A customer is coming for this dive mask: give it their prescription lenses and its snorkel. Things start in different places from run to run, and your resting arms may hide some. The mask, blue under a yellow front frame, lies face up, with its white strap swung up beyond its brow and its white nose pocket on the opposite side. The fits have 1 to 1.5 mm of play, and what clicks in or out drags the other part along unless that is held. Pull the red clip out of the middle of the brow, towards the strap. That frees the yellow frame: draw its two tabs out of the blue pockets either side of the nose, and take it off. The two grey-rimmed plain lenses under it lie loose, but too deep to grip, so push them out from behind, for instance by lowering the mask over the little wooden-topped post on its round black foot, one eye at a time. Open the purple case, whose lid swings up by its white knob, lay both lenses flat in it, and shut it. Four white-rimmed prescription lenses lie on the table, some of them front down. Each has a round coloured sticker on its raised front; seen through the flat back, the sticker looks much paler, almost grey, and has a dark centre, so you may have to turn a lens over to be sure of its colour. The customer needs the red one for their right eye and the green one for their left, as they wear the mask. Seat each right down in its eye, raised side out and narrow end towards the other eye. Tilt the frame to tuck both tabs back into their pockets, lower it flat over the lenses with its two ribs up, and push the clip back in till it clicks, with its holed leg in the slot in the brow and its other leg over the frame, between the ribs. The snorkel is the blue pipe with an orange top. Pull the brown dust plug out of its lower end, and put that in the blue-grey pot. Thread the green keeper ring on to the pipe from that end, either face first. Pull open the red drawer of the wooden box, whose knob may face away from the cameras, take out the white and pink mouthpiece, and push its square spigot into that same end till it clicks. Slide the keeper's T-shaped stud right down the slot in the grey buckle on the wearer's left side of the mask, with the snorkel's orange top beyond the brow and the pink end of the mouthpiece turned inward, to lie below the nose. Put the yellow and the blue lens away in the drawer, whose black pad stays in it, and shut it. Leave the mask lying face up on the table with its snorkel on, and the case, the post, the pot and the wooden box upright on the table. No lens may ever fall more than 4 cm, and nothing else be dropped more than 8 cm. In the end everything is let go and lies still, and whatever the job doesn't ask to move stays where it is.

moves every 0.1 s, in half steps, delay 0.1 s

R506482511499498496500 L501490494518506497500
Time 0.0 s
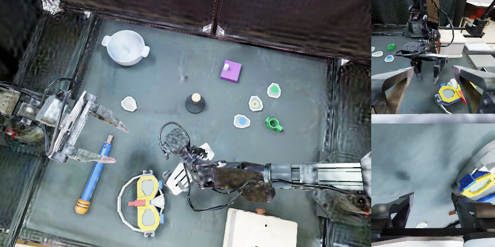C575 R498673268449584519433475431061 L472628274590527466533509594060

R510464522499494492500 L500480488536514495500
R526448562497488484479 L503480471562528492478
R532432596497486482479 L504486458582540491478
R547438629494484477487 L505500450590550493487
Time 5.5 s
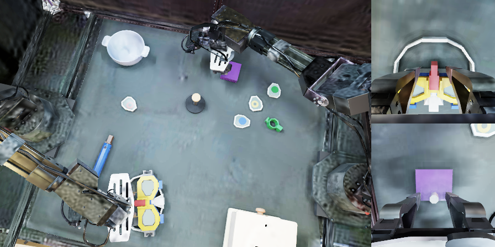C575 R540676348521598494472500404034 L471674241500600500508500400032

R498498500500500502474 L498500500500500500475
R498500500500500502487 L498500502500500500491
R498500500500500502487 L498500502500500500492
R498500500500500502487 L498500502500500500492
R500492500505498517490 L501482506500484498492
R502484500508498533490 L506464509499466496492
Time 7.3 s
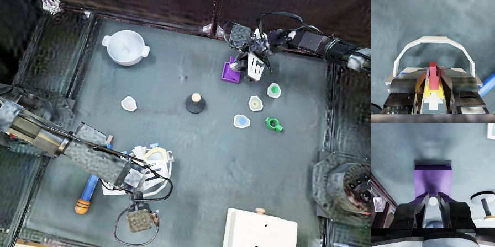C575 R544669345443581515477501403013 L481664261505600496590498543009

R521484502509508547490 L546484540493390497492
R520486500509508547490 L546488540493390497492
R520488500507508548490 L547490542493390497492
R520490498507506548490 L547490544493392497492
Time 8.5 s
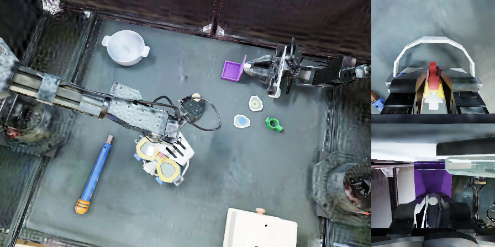C575 R553666344404511527473502404013 L496667281506600498418506557009

R506504497 L535518536498412500492
R506506497 L530520527500430500492
R506504499 L523510516500462498492
R506504497 L520500510501484496492
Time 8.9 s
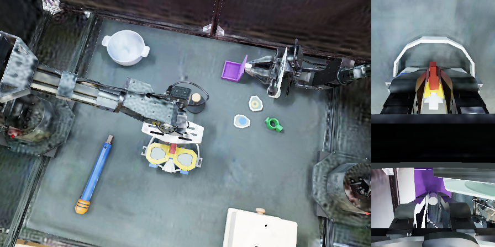C575 R553666344404510527473501404013 L498672284502600499401502515009

R504504499 L518492509501494496492
R502504500 L518490507
L516488507
L516488507
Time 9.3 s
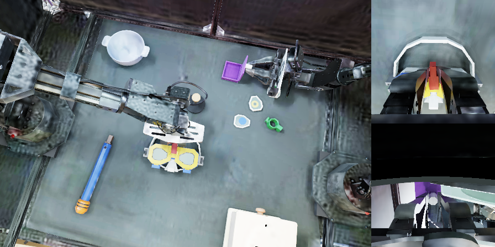C575 R554666344404509527473500404013 L499672284503600499401503513009

L511492506
L507494505
L505496503
hold
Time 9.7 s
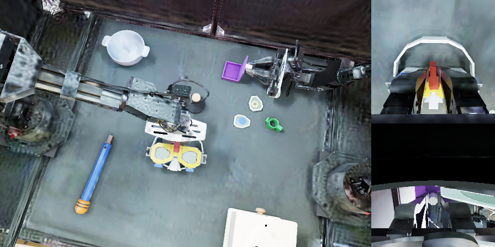C575 R554666344404509527473500404013 L501671285504600500401504512009

hold
hold
hold
R500500500500500500521 L498504502
R500500500500500500521 L498510500500502502492
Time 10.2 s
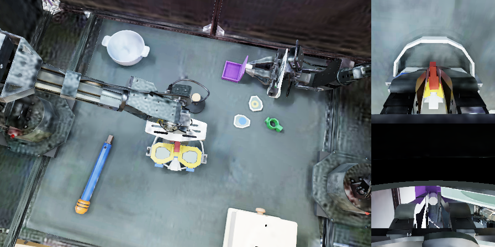C575 R554666344404509527473500404016 L501671285504600500401504512009

R500500500500500500517 L494514501
L493518503501500506492
R521498494 L493520503501500506492
R542496488 L493520503501502506492
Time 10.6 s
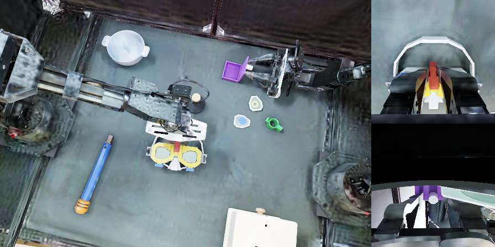C575 R555666343404509527473500404033 L500673286503600500401503512009

R551496466483492487500 L494514501
R547492448468482473500 L496508499
R516490424462472450513 L496506499
R491492410461468432513 L498504498
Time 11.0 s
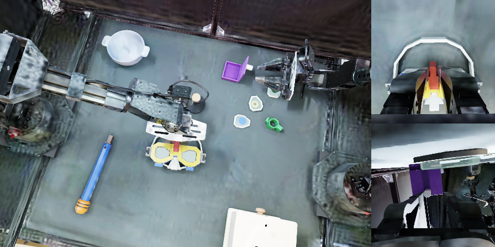C575 R563666336405526516479484403038 L500674286502600500401502512009

R467494402474470419508 L498504498
R454496397490470416500 L498504498
R446494400512478422500 L498504498
R444492407525484430500 L498504498
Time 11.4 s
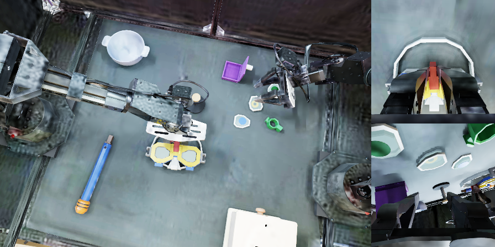C575 R556667317428569495484477404045 L500674286502600500401502512009

R440492410537490446500 L498504498
R436492412544490461500
R431494413545492481500 L498504498
R428494412546490497500
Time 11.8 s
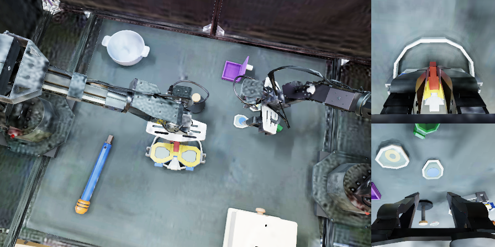C575 R546668300452587508484500401045 L500674286502600500401502513009

R424498413537490513500
R422500409529488525500
R425508415514490532500
R433514425506490531500
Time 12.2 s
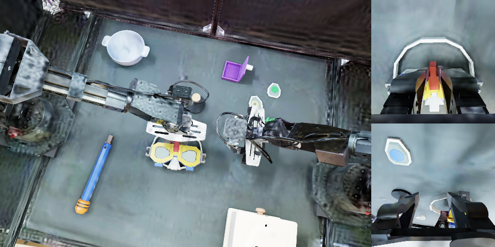C575 R535669285443580520486514402045 L500674286502600500401502513009

R453512446498490523500
R460518453490490520500
R460528451485488519500
R465534456487488515500
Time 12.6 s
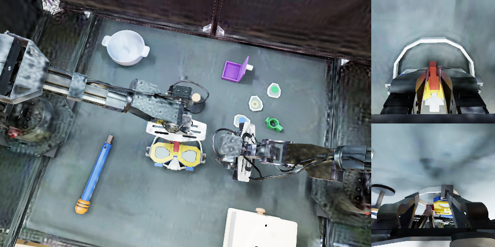C575 R528673277434574515484506401045 L500674286502600500401501513009

R475532464488490510500
R483518477493494505500
R487506486497496505500
R490498490499496504500
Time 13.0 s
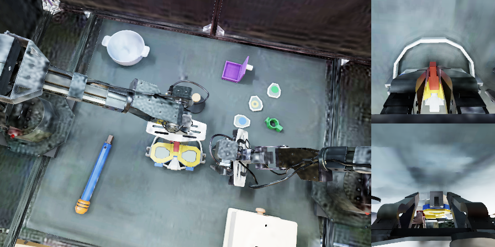C575 R526678274432572510486501401045 L500674286502600500401501513009

R490496490
R490496492
R490496492
R492496491
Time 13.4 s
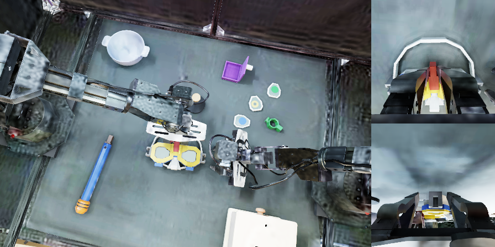C575 R526678273431572509487501401045 L500674286502600500401501513009

R495498495
R495498497
hold
hold
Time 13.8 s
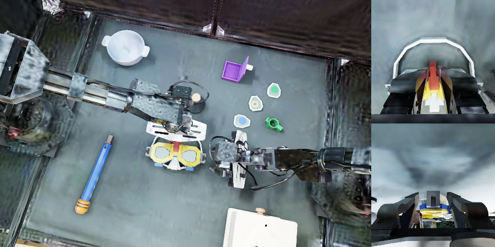C575 R525678273431571509488500401045 L500674286501600500401501513009

R496498501
R496498501
R496498501
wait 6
R504506499
R506512501500500502500
R508514500
R510516500
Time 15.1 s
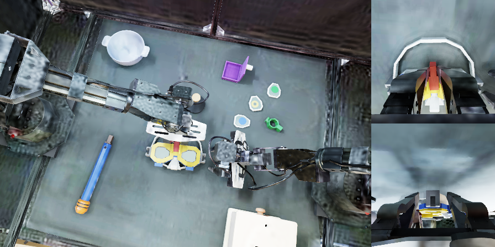C575 R524678272429570509488500401045 L500675286501600500401501513009

R512514500
R514516499499500494500
R514516499499500494500
R514516499499500494500
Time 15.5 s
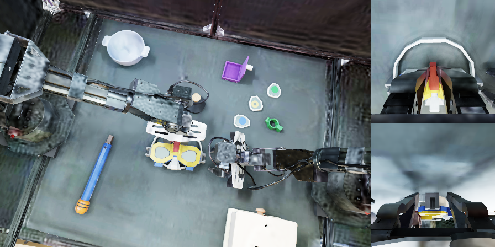C575 R525679272430571508489500401045 L500675286501600500401501513009

R512512500
R513510502
R513510502
R512510500
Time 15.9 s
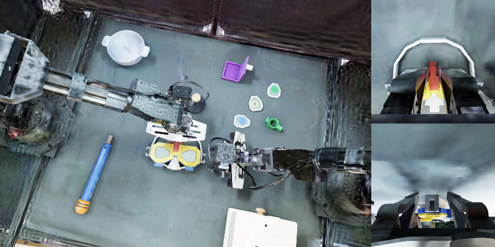C575 R525680272430571508489500401046 L500675286501600500401501513009

R513510502
R511508502
R509508502
R508506500
R509508502
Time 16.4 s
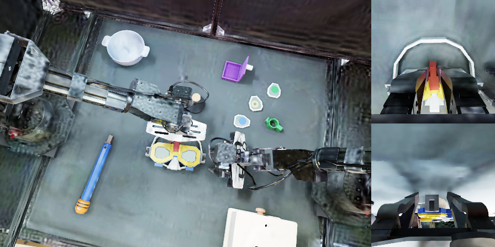C575 R525680272430571508489500401046 L500675286501600500401501513009

R506506501
R507506503
R507498503501502508500
R504490501503502518500
R502482502503502526500
R496474503504500530500
R492476501504500522500
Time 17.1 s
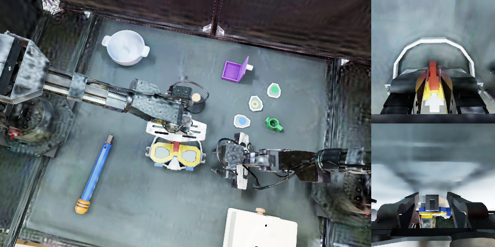C575 R527679272422562509488500401046 L500675286501600500401501513009

R490482502502500512500
R492488500501500506500
R492490500
R492490500
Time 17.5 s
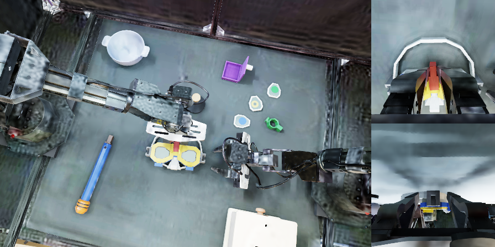C575 R527678272420560510487500401046 L500675286501600500401501513009

R492490500
R494492499
R494492499
R494494499
